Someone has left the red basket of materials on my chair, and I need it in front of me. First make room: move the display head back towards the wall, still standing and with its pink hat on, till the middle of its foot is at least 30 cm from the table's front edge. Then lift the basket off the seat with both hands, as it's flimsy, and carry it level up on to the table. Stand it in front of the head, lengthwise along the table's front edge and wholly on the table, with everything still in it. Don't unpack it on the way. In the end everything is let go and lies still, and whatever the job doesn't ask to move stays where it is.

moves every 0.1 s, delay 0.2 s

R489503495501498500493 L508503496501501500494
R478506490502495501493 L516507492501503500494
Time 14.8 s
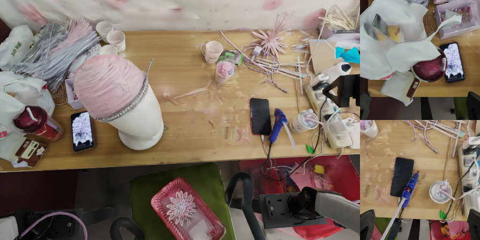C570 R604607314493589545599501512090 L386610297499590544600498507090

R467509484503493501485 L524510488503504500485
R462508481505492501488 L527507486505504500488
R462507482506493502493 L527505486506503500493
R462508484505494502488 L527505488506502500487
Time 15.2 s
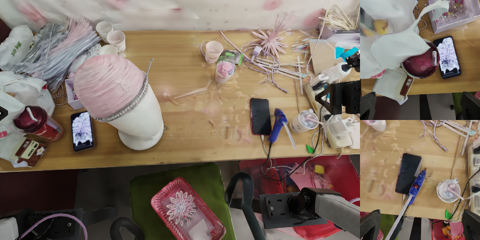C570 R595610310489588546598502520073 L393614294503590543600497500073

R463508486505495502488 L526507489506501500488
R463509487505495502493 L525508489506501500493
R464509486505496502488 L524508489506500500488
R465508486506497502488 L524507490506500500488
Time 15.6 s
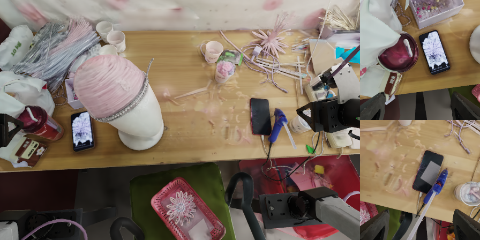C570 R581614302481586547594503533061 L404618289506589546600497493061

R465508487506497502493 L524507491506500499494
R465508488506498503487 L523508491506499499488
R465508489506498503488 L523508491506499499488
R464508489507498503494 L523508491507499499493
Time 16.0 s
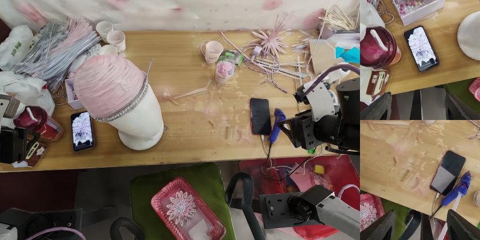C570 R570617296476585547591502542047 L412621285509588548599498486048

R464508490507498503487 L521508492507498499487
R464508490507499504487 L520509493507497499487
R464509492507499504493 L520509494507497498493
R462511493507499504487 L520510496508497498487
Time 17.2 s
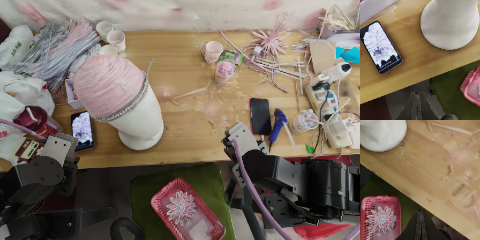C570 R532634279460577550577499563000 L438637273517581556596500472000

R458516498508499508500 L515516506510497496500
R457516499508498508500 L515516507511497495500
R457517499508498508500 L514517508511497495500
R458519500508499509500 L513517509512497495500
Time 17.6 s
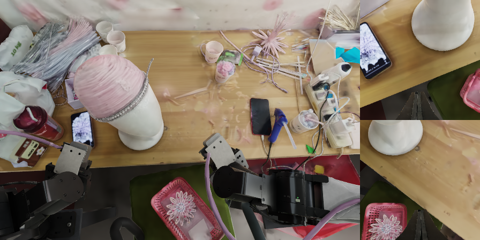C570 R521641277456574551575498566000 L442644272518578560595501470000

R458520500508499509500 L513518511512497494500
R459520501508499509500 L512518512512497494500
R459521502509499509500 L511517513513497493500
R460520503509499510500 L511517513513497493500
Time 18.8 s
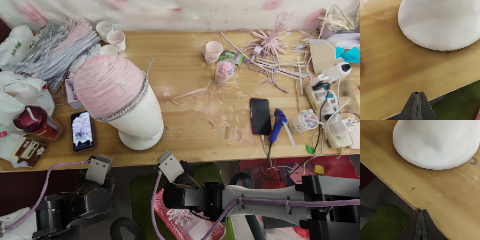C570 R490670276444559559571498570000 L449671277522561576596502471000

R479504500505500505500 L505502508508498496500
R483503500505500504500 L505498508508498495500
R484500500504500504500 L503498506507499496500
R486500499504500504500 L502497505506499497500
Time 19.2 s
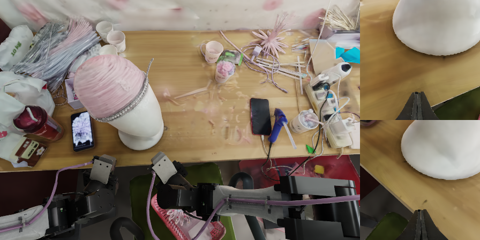C570 R485672276442555560571499570000 L451674278523557579596502471000

R487501499504500504500 L502498505506499497500
R487502499504500503500 L501499505506499498500
R488502499504500503500 L500501504505499499500
R490500499503500503500 L500498504505499499500
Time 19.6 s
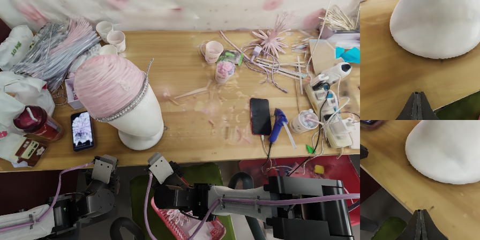C570 R482674277440553560571499571000 L452676279525554581596500471000

R492498499503500502500 L500495503504498499500
R494497498502501502500 L499495503504498500500
R494497498 L498496502503498500500
R495498498 L497496503503498500500
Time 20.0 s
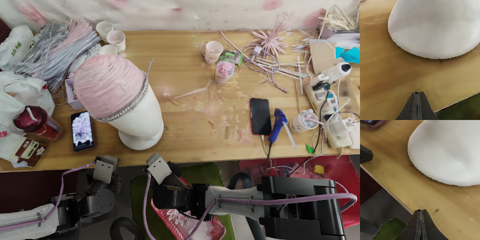C570 R481674277439551561570499571000 L452676280525552582596500471000

R496499499 L497497502
R497500499 L498497502
L498499501
L498500500
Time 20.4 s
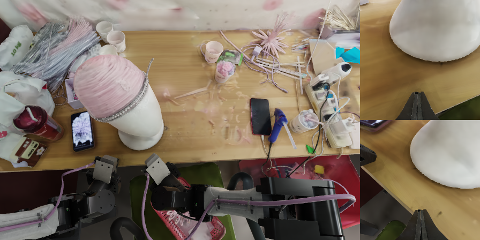C570 R480674276439550561571499571000 L452675280525551583596499472000

hold
hold
hold
hold
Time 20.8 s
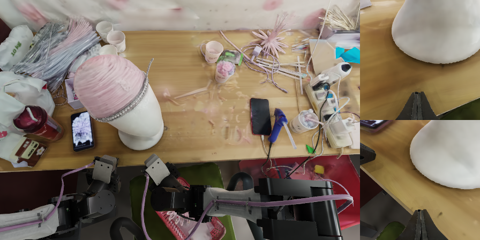C570 R480674276439550562571499570000 L452675280524550584596500473000

hold
R494506509502499501500 L501507511501501500500
R488511519503499503500 L502512522503501499500
R488514526503499503500 L504513529504501498500
R490511529503499503500 L512503529505502494500
R500500500500500500500 L500500500500500500500
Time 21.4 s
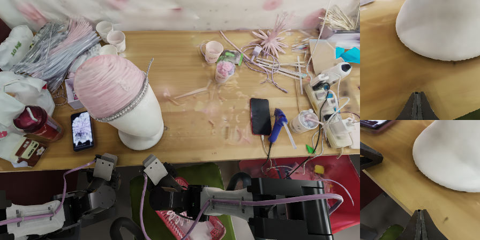C570 R477676278438548563571499571000 L449679283520550584597505474000

R500500500500500500500 L500500500500500500500
R502501497 L499498487497503503500
R503500502 L498501494497501502500
R503500504 L497503499
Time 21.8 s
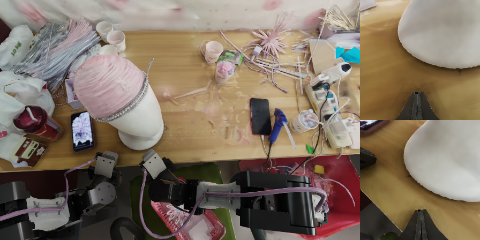C570 R476678282439546564572498570000 L450679285520548585596506474000

R503500504 L498501500
R503500504 L500500500
R503500504
R503500503
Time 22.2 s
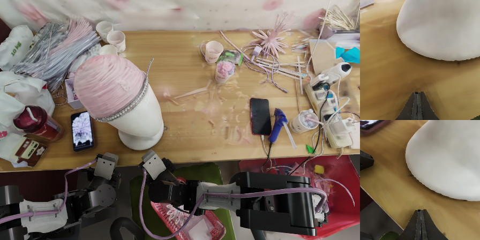C570 R476678281439546564572498570000 L449679284520550585596508473000

R503500501
R502500501
R502500501
R502500500 L502499501
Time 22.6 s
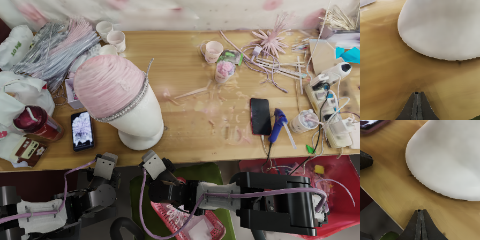C570 R476678281439546564572498570000 L449679283519550584596507474000

R502500503 L503499503
R503500505 L504500506500501498500
R503500509 L505500510
R502500510 L507499514501502498500
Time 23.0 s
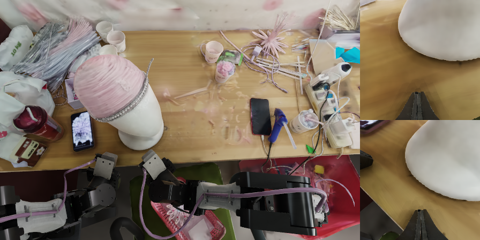C570 R476678282439546565572498569000 L449679284519551584596506474000

R502500511 L510500515502502498500
R501500510 L511500516502503498500
R501500510500497500500 L512499515502504498500
R500500509501496500500 L510500515501504499500
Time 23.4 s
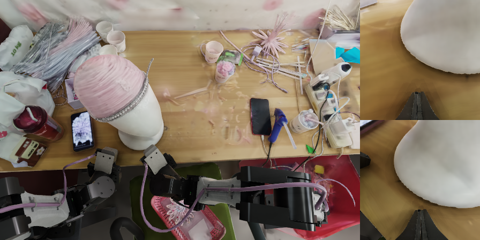C570 R477678286440546565573499568000 L450679289519550585597503476000

R500499509501496500500 L511500515501504499500
R500499510501497500500 L511500515502504499500
R500499511501497500500 L511500516502504499500
R502500514 L511500516502504499500
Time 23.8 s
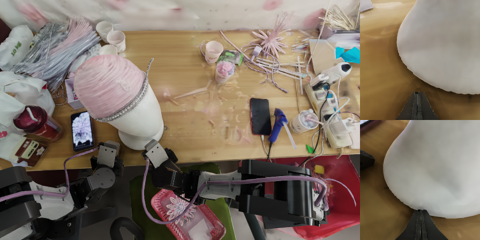C570 R478678290439546565572499569000 L451679293521549584597501475000

R505500520 L512500519501504499500
R508501524 L514501520501503500500
R510501526 L515501522501503500500
R510501525 L516503522501504501500
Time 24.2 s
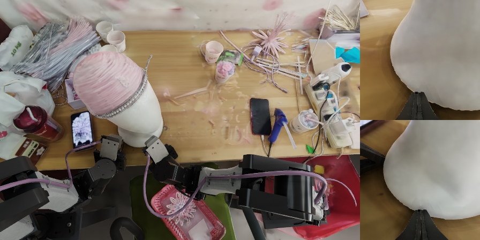C570 R478678295438546564571499570000 L453679300522548585597499475000

R508500522 L513505522500504502500
R507499520501497501500 L512507521499504503500
R506499519501497501500 L512507521499504503500
R506499519501496501500 L513509521499504504500
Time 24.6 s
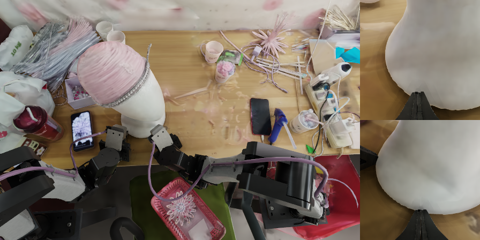C570 R482678304440546565573499568000 L457678308523546586597498475000

R506499519501496501500 L512510521498503504500
R505499519501496501500 L512511521498503504500
R505499519501496501500 L510512520498503504500
R504499518501496501500 L510514520498503505500
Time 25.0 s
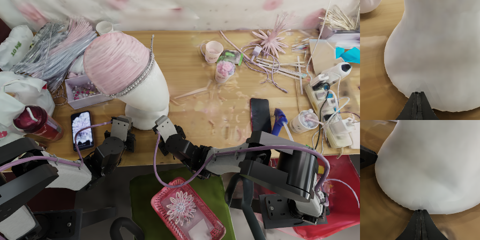C570 R485678311440546565573499568000 L460677315524545586597497475000

R503499518501496501500 L509515520497503505500
R503499519501496501500 L508516520497503506500
R502499519501496501500 L507518519496503506500
R501499520501496501500 L507519519496503506500
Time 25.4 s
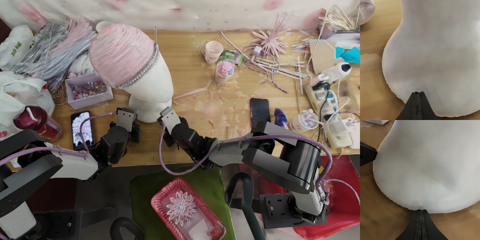C570 R489679319440547565573499568000 L465675324525544587597496474000

R500499520502496501500 L507521519496502506500
R500500520502496501500 L507521519496502506500
R500502519501496500500 L507521518496502506500
R500504519501496500500 L507521518495503506500
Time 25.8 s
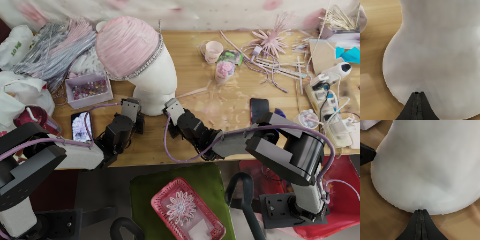C570 R492677327440546566574499567000 L468675332525543587597496474000

R501505520501496500500 L507522519495503506500
R502507520500495499500 L507522520495503506500
R502508519500495499500 L507522519496502506500
R502508519500495499500 L508522518496503505500
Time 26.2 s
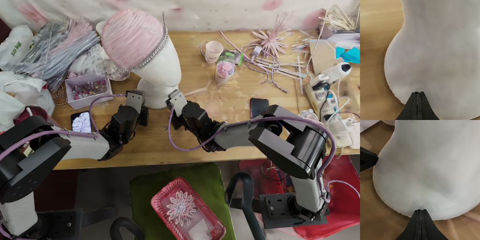C570 R495676335440545566574500567000 L470675339524544587597497475000

R501508519500496499500 L508523518496503505500
R501509517500496499500 L508523517496503505500
R499510511500496499500 L506523511496503505500
R499511508499496498500 L505523508495503505500
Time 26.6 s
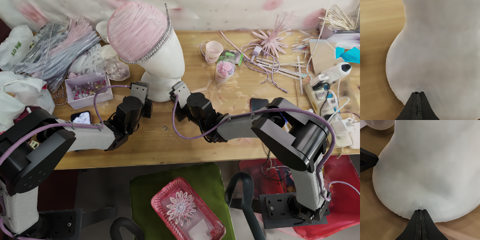C570 R497676343440544566574500567000 L473675347524543587597497475000

R498510507499496499500 L504524507495503505500
R498510508499496499500 L504524508496503505500
R499510508500496499500 L504524507496503505500
R497509505500496499500 L502524503496503505500
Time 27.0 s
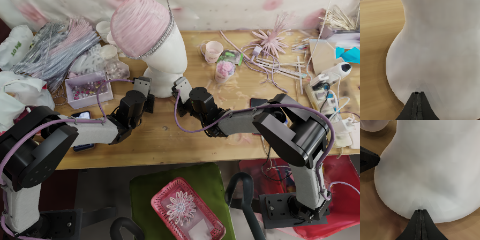C570 R498676346440545566574500568000 L474675350524544587597497475000

R497510504500496499500 L502524503496502505500
R497509504500497499500 L502524504496502505500
R497509506500497499500 L503524505496502505500
R497509504500497499500 L501524503496502505500
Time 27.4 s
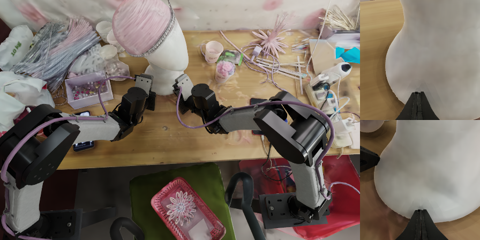C570 R500676348439545565573500568000 L475675353524544587597498475000

R495508502500497499500 L500524500496502505500
R495508500500497499500 L499524498496503504500
R494508499500497499500 L499524498496503504500
R494508499500497499500 L499524498496502504500
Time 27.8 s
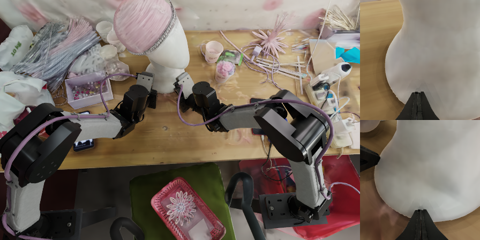C570 R500676350439545565573499568000 L476675354524544586597498475000

R494508499500497500500 L499524497497502504500
R495508498 L499523496496502504500
R497508497 L499522494496502504500
R498504498 L499519494496502504500
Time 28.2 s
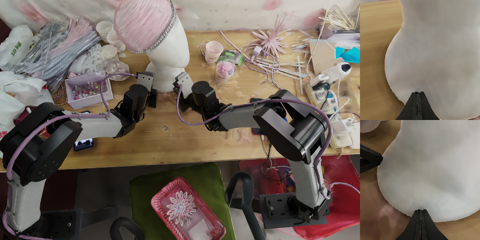C570 R499677350439545565572499569000 L476676355524544587597498474000

R500500500 L500500500500500500500
R500500500
hold
hold
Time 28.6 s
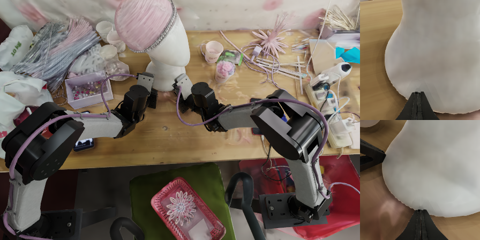C570 R499679350438546564571499570000 L476677355524544587597499474000

R505497490499500499514 L498497490498504501514
R510494481498500498506 L497494480496507502506
R517491469496500496500 L495490466493512504500
R522487461494500495500 L499476459494516503500
R519484460494501495500 L500472459494516503500
R516482459495501495500 L503470460496517503500
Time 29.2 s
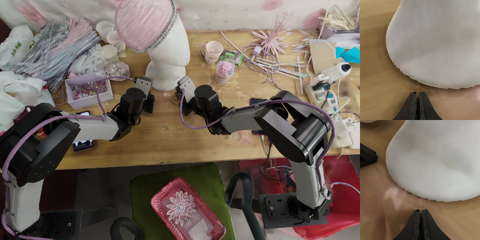C570 R504678344439549562571499570003 L473679347529552580594500466003

R515479460495502496500 L505466462498517503500
R515479464496503496500 L506466464500516502500
R516479464496503496506 L508466464501517503506
R517481462495504496506 L509468462502518503506
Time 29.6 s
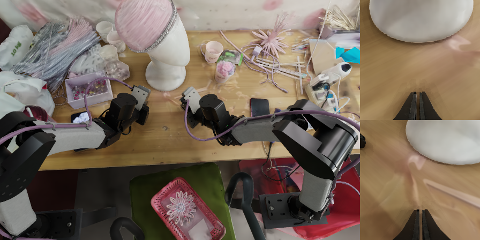C570 R508676330441557557569500572003 L471677334537562569588501452003

R518484465495504496500 L510471464502517503500
R518485463495504495505 L509471462502518504506
R519486462495505495505 L509471461502519504505
R519488466495505495500 L507473465503517503500
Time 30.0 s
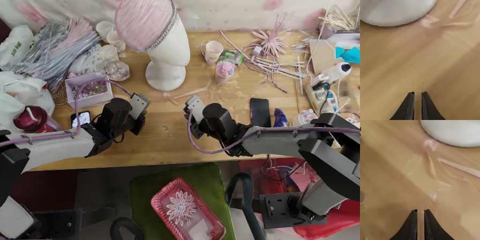C570 R512672319443562554569500573008 L472674323543568560579504438009

R519489465495505494506 L508474463503518504505
R521489464494505494506 L507477461502519505505
R521492467495505494500 L507478466502517504500
R522492465495505494500 L506478464502518504505
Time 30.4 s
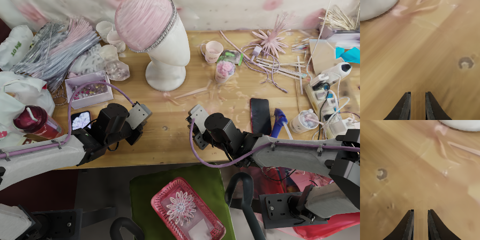C570 R515669309446567551569501573014 L473672313548572551568506427015

R524493463495506493500 L505479461501519505505
R522494467495505493500 L504481465502516504500
R523493466495505493508 L505480462501517504500
R525493465495506493508 L504482460501519505500
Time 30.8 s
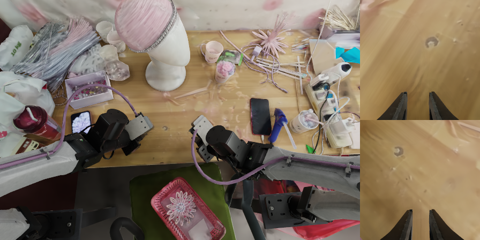C570 R519667296449573546568501573016 L474669301550577539552509415020

R524495470496506493500 L504483466501516504500
R525494468495506493500 L504482463501517504507
R528495467495506492500 L503482461501518505507
R525496471496506493500 L504481467502516503500
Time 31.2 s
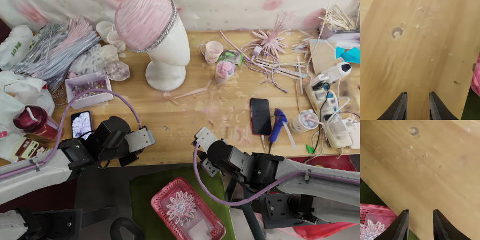C570 R521665287453577542568502573023 L475668292550582529539509408022

R525493469496506493507 L505479466502517503500
R527493468496507492507 L505478465501518503500
R523492473497506493505 L507478470502516502500
R522489472497506495505 L508476467502517502508
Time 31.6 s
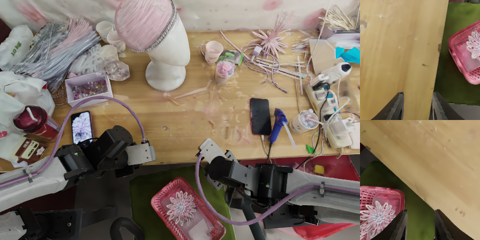C570 R527665274459584536569502573029 L474668279546587516520508402027

R522487471497507495500 L507477465501518502508
R520488475498506495500 L506479470502516501500
R520489473498506495505 L506481468501517502505
R523492472498507494505 L506483465501518503505
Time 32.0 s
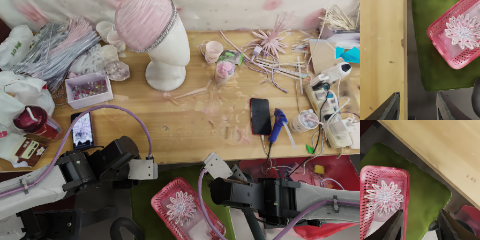C570 R530664264464588532569502573033 L476667270542590507505506400034

R521493477499506495500 L507483470501515501500
R521494476498507495505 L506488468501517501505
R521496474498507496505 L505493467501518503505
R518496478499506497500 L506493473501515502500
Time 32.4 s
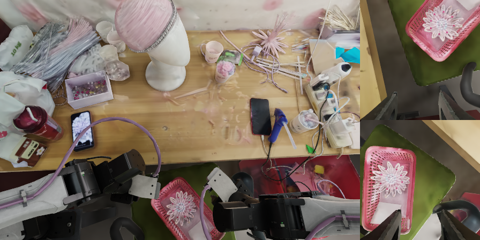C570 R534664254470591527569501572039 L477666259536593499487504401039

R518503477498506496500 L508499471501517502500
R518509476497507495500 L507506471500517503500
R516509479498505495500 L507505475501515502500
R516516479497505495500 L509511476501516502500
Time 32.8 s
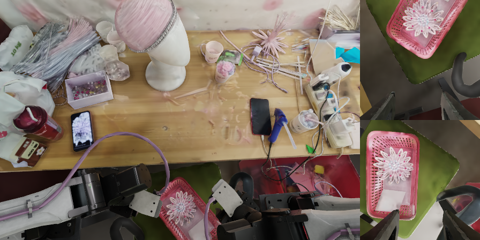C570 R538665243474594523570501571042 L477669249528596491469501405043

R516521480497505496500 L511515478501517501500
R516525480497504495500 L512517480501516500500
R515532484498504496500 L514522484502516498500
R511536487498505497500 L517524488503515496500
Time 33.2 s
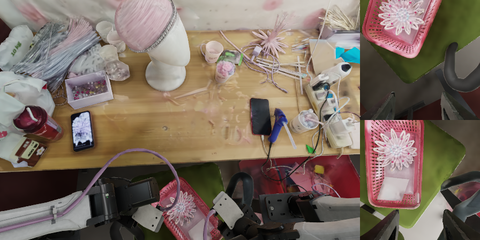C570 R542672235480596520571500571042 L477677242517597486454495411043

R509540488498504498500 L517530490503515496500
R505526492498503500500 L514520492502511496500
R502526493498503502500 L513522495503511496500
R500529493498503502500 L514525496503511495500
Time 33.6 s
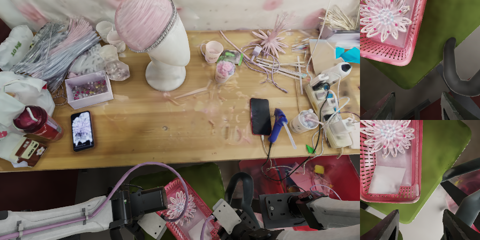C570 R545684231486598518572498569042 L479688238512598484443494418043

R504537493 L514531496503512496500
R505529496 L512524497503510496500
R502522495499501502500 L513517498503509495500
R499517496499502503500 L516512499503508494500
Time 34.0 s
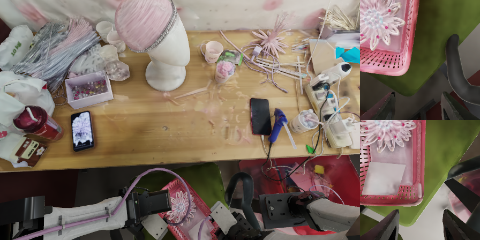C570 R545694229488598516573498568042 L479697237509598483437493423043

R502518497499501501500 L515512498503508495500
R505516499 L514511499503507495500
R505512500 L514507499503506495500
R505509500 L514504500503505495500
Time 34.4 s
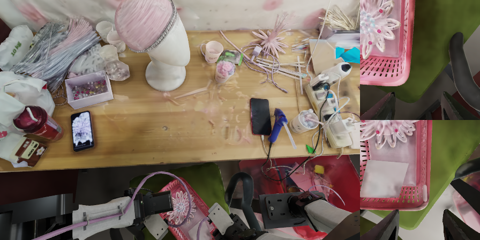C570 R544701227487598513573501568042 L480705237508598483431493428043

R506508501 L514502500503505495500
R508508502502501499500 L513502499503505496500
R509508503 L511503499503505496500
R509508503502501498500 L511503499503504496500
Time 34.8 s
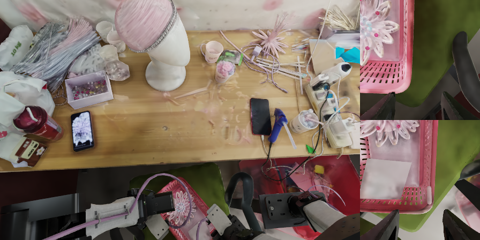C570 R543705225486598512573503568042 L482708237508598484429494430043

R509505503 L509500499503503496500
R508502504 L510497500502502496500
R507499504 L510495500502502496500
R508499505503501499500 L509494500502502497500
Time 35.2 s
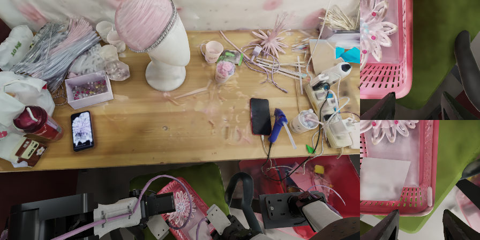C570 R543707225486598511573502568042 L482710237507598484427494432043

R508499505503501498500 L508495499502502497500
R509499505503501498500 L508495499502501497500
R509499506503501498500 L506495499502501497500
R508499506503501498500 L505495500
